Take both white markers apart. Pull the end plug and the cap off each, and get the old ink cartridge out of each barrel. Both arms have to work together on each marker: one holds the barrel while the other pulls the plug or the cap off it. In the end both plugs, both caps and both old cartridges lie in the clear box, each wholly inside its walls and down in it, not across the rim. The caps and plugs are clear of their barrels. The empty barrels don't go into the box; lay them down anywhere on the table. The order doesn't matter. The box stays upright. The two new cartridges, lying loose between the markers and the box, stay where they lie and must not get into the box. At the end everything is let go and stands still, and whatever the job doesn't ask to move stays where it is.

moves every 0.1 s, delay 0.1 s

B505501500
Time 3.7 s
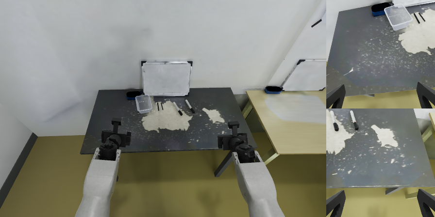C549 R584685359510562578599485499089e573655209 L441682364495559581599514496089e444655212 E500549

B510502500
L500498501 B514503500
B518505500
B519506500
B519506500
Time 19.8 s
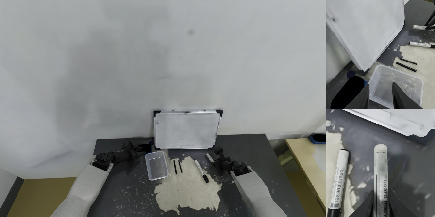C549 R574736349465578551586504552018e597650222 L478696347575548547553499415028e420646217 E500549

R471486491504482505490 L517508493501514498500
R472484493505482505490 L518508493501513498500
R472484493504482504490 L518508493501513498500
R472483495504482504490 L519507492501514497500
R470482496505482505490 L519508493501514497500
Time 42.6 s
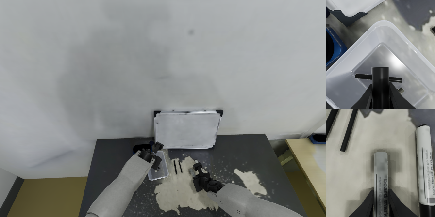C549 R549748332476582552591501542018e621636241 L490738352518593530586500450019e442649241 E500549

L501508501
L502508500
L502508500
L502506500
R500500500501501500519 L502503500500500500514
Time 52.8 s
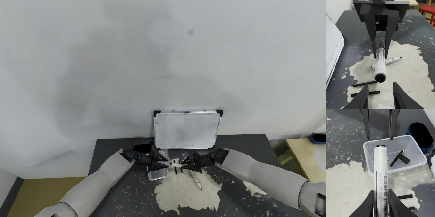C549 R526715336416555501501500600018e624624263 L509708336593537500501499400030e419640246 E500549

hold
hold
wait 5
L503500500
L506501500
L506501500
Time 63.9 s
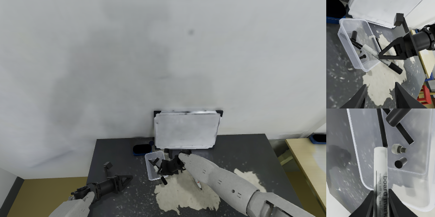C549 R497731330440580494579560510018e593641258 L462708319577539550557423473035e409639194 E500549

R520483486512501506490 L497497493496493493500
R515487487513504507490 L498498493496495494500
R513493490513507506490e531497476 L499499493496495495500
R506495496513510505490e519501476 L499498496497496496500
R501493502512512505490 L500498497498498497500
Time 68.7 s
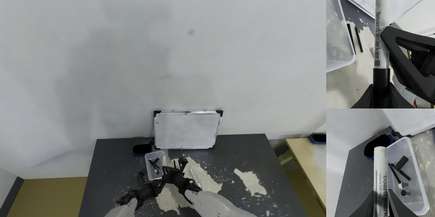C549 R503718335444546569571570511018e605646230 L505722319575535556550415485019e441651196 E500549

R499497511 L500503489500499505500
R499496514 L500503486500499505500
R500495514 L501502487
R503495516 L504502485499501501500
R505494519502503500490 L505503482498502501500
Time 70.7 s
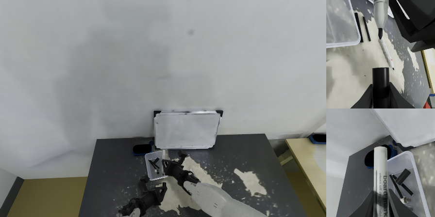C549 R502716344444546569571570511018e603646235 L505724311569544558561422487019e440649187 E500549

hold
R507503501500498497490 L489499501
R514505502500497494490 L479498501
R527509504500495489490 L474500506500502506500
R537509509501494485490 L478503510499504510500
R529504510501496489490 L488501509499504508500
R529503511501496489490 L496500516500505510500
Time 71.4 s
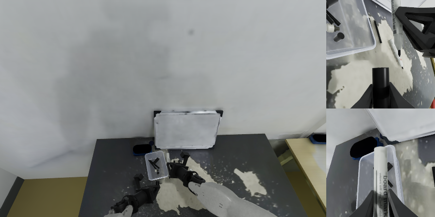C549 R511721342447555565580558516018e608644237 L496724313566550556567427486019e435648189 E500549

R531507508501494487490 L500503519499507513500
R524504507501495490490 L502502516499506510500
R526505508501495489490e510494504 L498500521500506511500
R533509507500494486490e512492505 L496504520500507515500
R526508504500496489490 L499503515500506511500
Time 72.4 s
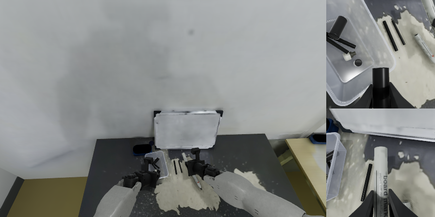C549 R537729347461572558592524532018e620636243 L495728329551575542586458471019e432650210 E500549

R527507506500496489490 L499503515499506511500
R529507508500496489490 L498500521500505511500
R532510508500494486490 L496505522499506515500
R525507507500496490490e502497503 L500504516499506511500e495496529
R517514508501499494490e493504501 L500499522500506510500e495495533
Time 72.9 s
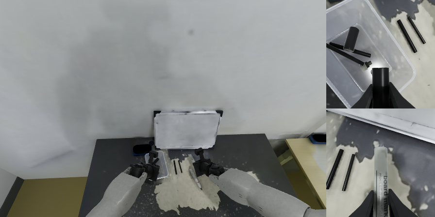C549 R550735348472579554591505540018e622634247 L494731336537586535590477462019e432650222 E500549

R510527503500499497490 L495502524500507515500
R505535499 L491507528500508518500
R496531498 L497505529500507515500
R495516502 L502511520499505509500
R496506503 L504514511500502504500e505495522
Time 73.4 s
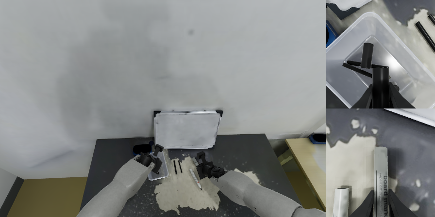C549 R556748348475581553591501541018e617636248 L492733346520593532587498451019e432648238 E500549

R498501504 L502517504e502496514
R501500504 L499516501
R502500504 L496511504
R502499503 L500507504
R502499503 L503505503
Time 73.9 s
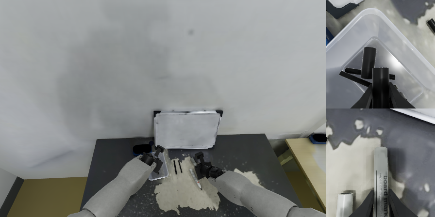C549 R554749349474580554591501541018e615637248 L491741348517593531587500451019e434647244 E500549

R502500502 L505507501
R502500502 L504508500e501497509
R502499502 L502508500e499497509
L500504502
R500500501501500499519 L496500505500500502514
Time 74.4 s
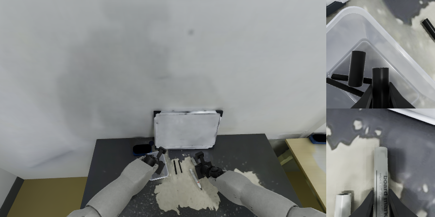C549 R554749349474580554591501541018e615637249 L495744347519593530586498450019e435646246 E500549

R500500501501500500519 L498500503500500501513
R500499501500500500517 L500499502500500501509
hold
R498499500
hold
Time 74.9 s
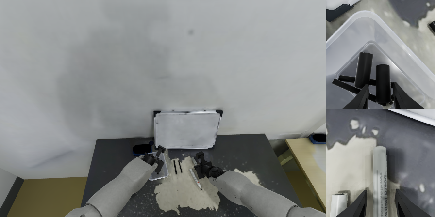C549 R555749349476580554591500541035e616637248 L493744349518593531587500450030e435646247 E500549

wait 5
R500491499 L499490500
R501482498 L499481500
R503467494 L499464499501500498500
R512458491 L495455496502500498500
R522456485502500501500 L485457484507500496500
R530461479504500501500 L477465472510500494500e447490460
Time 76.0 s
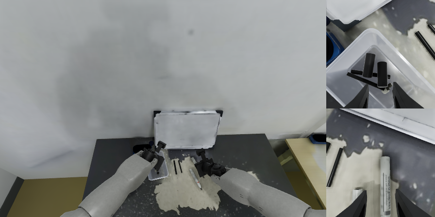C549 R555731348473579555591501542035e627631244 L493725350520591536587500450030e426644240 E500549

R535466473504501501500e542478467 L469474459512500493500e439485451
R536468472503501501500e540476466 L463476456513501493500e438480447
R526477474502500501500 L468478464512500494500e451481454
R519483481502500501500 L475482471509500495500e463483464
R512493490 L487493482503500498500
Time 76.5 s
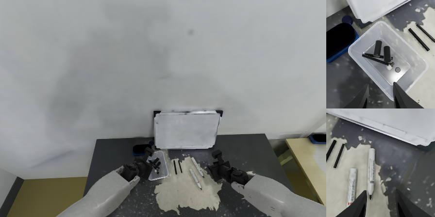C549 R568717338472575560591500542035e642622234 L481715336529581551587501450030e407639224 E500549

R503497496 L498498493
R499501498 L503498500
L502497500
L501498500
R499501498
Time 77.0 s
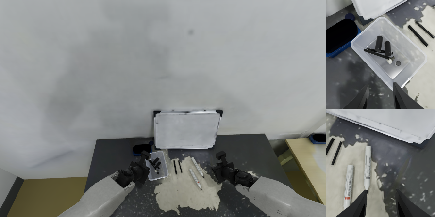C549 R570716337473575561591500542035e645620232 L480714333530579553587500450030e403637220 E500549

hold
hold
hold
hold
hold
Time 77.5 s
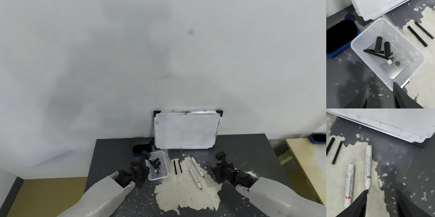C549 R570716337472575561591500541035e645620232 L480714333530579553587500450030e403637220 E500549

hold
hold
hold
hold
hold
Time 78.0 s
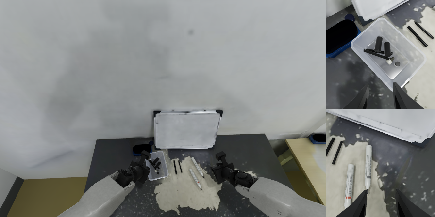C549 R570716337472575561591500541035e645620232 L480714333530579553587500450030e403637220 E500549

hold
hold
hold
hold
hold
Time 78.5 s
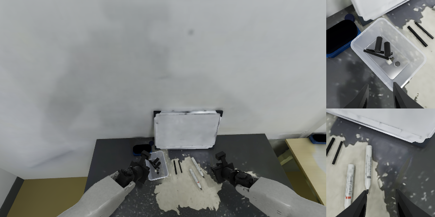C549 R570716337472575561591500541035e645620232 L480713333530579553587500450030e403637220 E500549

done
